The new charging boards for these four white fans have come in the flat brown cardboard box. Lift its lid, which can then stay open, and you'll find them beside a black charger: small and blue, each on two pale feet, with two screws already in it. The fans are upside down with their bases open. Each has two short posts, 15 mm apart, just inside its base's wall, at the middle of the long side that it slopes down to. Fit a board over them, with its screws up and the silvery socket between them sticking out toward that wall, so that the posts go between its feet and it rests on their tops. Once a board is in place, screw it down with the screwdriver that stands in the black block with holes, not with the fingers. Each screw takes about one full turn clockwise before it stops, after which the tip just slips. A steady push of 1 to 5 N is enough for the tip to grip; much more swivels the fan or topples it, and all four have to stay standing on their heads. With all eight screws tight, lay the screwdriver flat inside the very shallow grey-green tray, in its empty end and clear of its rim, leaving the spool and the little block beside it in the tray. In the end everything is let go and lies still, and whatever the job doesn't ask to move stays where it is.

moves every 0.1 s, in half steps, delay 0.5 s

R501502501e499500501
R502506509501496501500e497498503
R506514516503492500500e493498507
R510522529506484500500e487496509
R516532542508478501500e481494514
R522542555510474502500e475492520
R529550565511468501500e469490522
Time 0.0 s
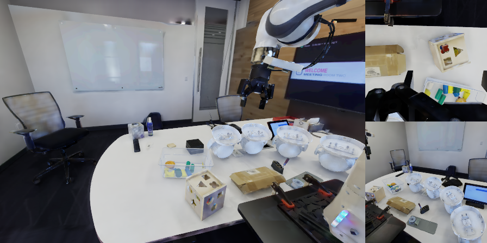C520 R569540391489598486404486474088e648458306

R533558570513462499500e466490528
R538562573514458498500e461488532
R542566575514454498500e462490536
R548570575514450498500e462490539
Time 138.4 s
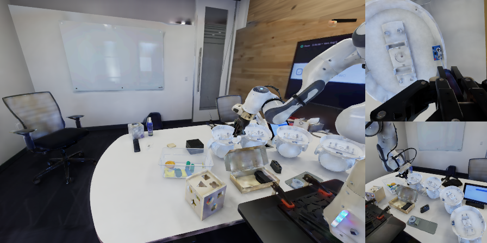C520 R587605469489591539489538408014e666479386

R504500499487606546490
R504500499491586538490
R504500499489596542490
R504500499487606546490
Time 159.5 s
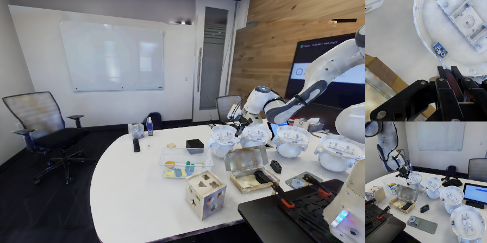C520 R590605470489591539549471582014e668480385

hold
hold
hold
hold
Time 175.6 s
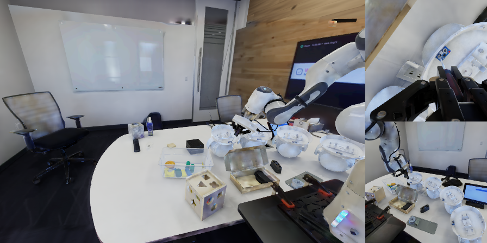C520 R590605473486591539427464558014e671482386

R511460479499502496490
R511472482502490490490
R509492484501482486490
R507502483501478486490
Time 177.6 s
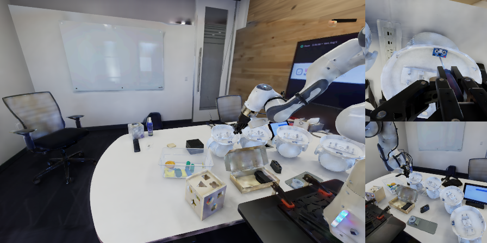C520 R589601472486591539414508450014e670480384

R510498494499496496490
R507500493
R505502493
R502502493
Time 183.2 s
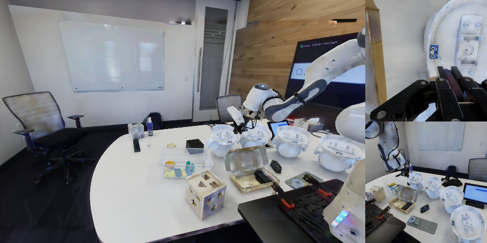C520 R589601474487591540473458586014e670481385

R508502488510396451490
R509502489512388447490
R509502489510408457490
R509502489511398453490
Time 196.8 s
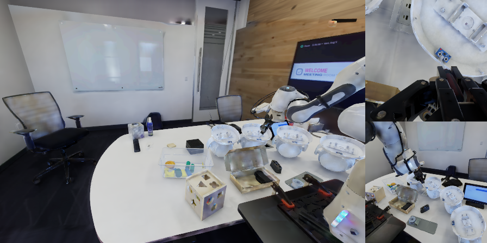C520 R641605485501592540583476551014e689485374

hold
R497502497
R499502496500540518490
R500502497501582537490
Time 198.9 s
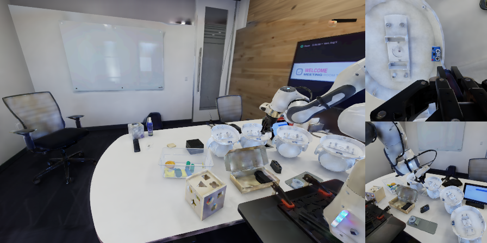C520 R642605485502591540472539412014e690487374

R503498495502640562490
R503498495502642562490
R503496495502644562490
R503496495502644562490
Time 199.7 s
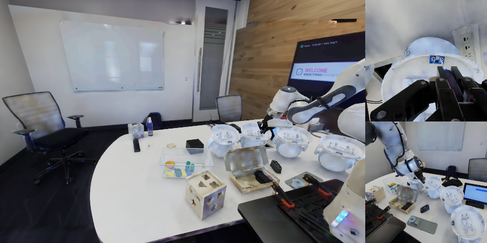C520 R641606485500591541401494514014e690487374

R505496493500648564490
R505496493500608545490
R506498492500568527490
R505474482499532511490
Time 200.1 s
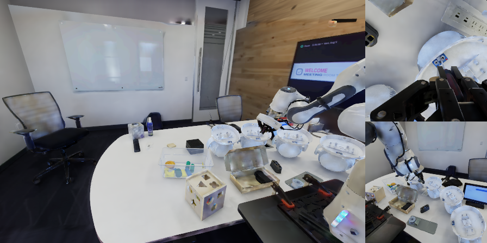C520 R641605486500591541446465577014e690487374

R505452472500516503490
R503456476499500496490
R503468476498490491490
R503488479497482487490
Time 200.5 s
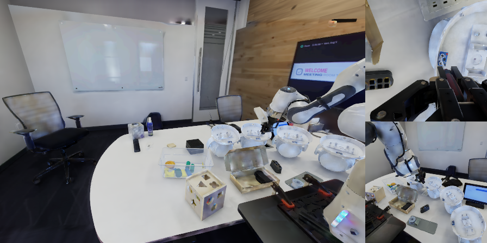C520 R641605486500591541503459591014e690487374

R501500480495478486490
R501500480495442470490
R503500482496406453490
R504500480495380440490
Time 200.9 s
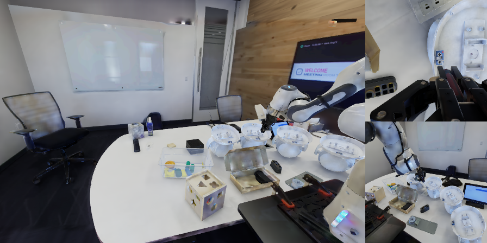C520 R641602486500591542513458590014e690486373

R505500482495366435490
R505500482496362432490
R505500482495362435490
R505500482496398450490
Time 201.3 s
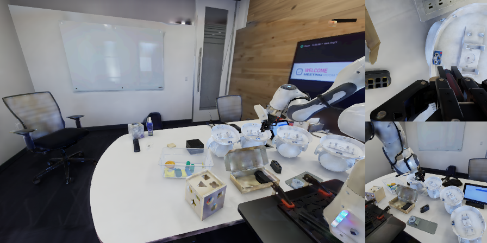C520 R640602486500591542493458590014e689485373

R507500483496396450490
R507500483496386445490
R507500483495368437490
R507500483495362435490
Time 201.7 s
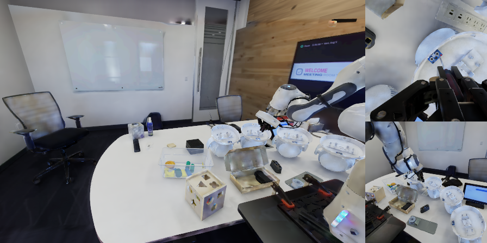C520 R640602486500591542429470564014e689485373

R507498483496398450490
R508498485496438469490
R508498485495470483490
R508496485496484490490
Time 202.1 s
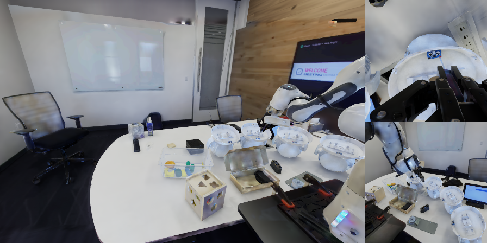C520 R640602486500591542401493515014e689485373

R508496485496490493490
R508496485498494494490
R506496486496496496490
R504498486
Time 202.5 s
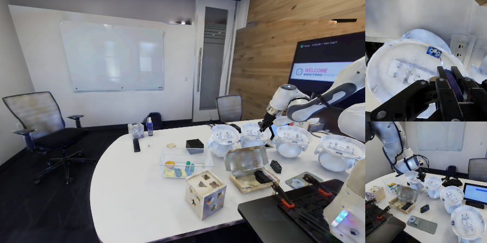C520 R640602486500591542406515468014e690485373

R502498490
R502498493
hold
hold
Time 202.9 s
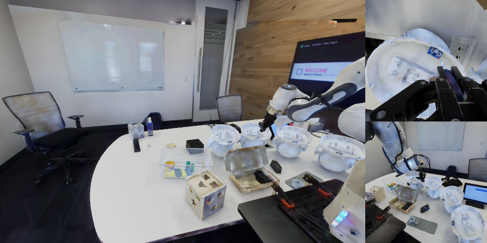C520 R640602485501591542408517465014e690485373

hold
hold
R497498505
R492498509502502496490
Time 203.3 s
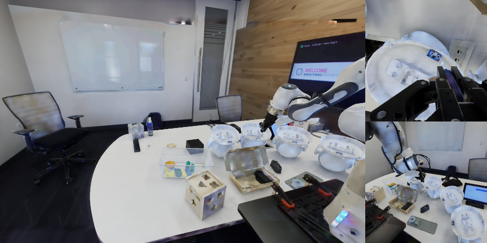C520 R641602484501592540408517463014e690485372

R489498512500502494490
R485498516502502493490
R488496516500504494490
R492496518502504496490
R497496518503504497490
R500496516504506499490
R502498514503506500490
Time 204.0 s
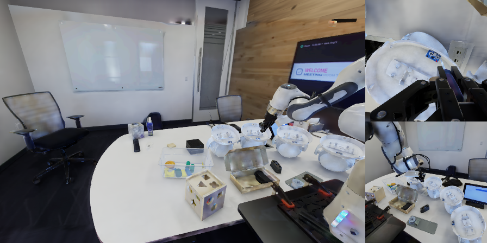C520 R640602484501592540409517463014e690485372

R501498513
R501498513
R501500510
R501502507
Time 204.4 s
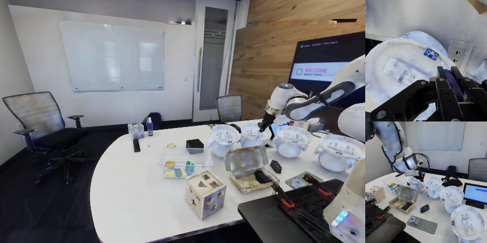C520 R639602484503592539409519462014e689484373

R503504503
R503504500
hold
hold
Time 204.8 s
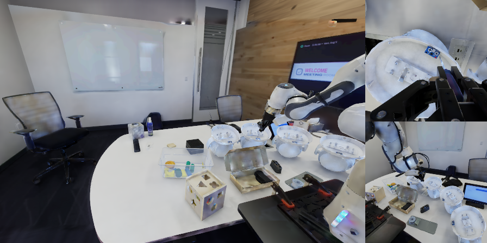C520 R638601485503592540408518464014e688484373

hold
hold
hold
R503500497499486493490
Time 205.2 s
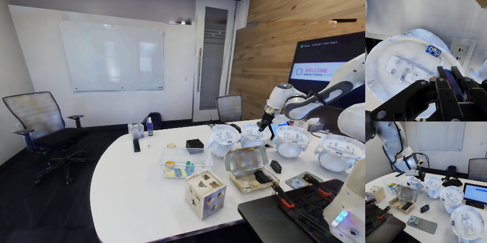C520 R639601486504592540408519465014e688484374

R507502493499472487490
R507502493496430469490
R507502493494396454490
R505502493492376446490
R505500493494402457490
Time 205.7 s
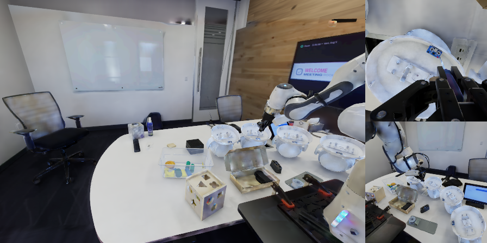C520 R639602486504591541409520464014e688484374

R503500495493396453490
R503500495492382449490
R502500493492370443490
R500500494494400457490
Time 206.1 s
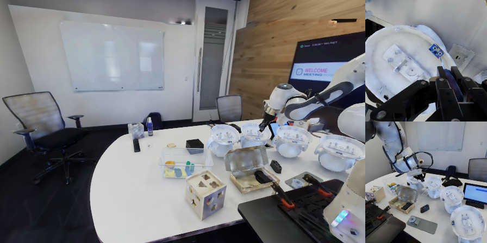C520 R639602486505591541435534432014e688484374

R500500494493396456490
R500500494492384449490
R500500494491366441490
R498498494491362441490
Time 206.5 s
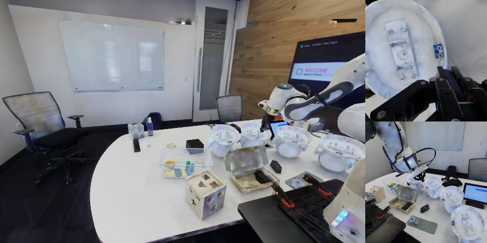C520 R640602486505591541490541410014e688484374

R496498496493394456490
R493498495493392456490
R493498495493382450490
R493498495492366443490
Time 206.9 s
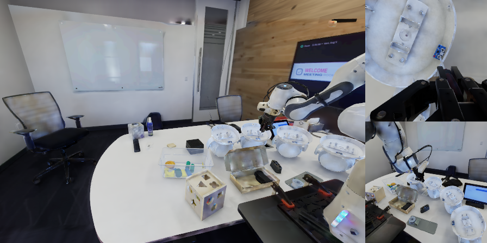C520 R640602486506591541540536416014e688484374

R493498493491364441490
R493500493491398457490
R493500493491396457490
R492500491492384451490
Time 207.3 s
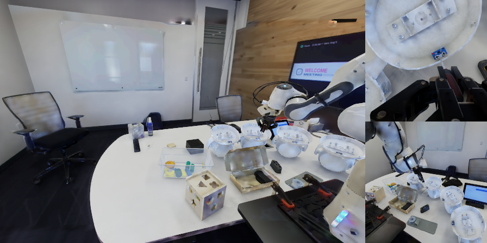C520 R641602486506591541587516453014e688484374

R492500491492410464490
R492500491494444478490
R492500491496472493490
R492500491497484497490
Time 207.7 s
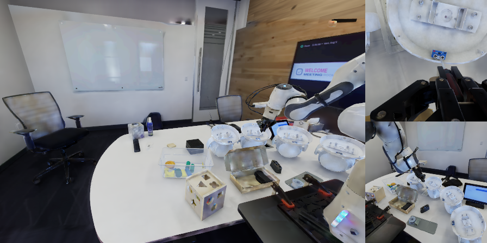C520 R641602486506591541599488512014e688484374

R492500491497490500490
R492500491499492501490
R495502491
R496502493
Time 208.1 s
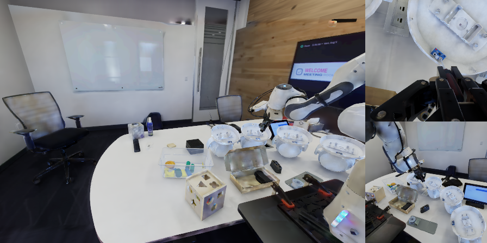C520 R641602486506591541583472549014e688484374

R498504494
R496504498
R496504501
R497502503
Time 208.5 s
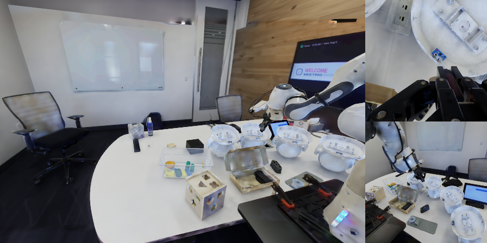C520 R640601486506591542580471553014e688484374

hold
R501498504
R501498504
R501498504
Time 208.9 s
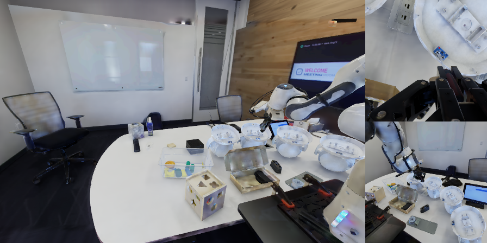C520 R640602485505591541579472554014e689484373

R503498503
R503498503
hold
R500504506e495500507
R496514511e489504518
R495520512e485504522
R495520512e485504522
R494514511
R494508508
R495506507
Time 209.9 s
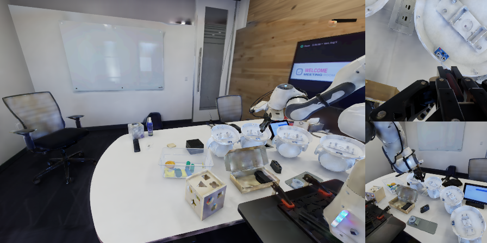C520 R640602485504591541580472554014e689485374

R495506507
R494506505
R494504505
R493502504
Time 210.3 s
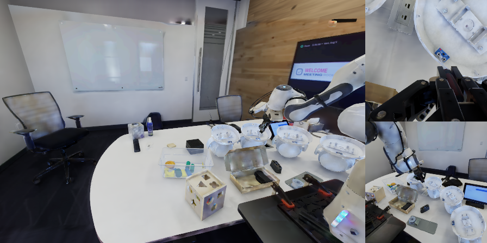C520 R640603486505591541579472554014e689486375

R496500501
hold
hold
hold
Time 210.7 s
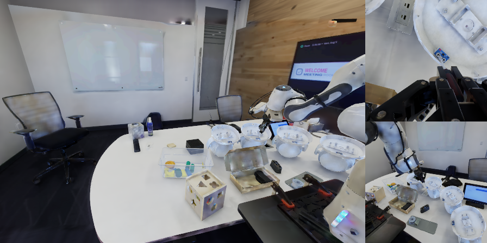C520 R640604486505591540579472554014e688486376

hold
hold
hold
hold
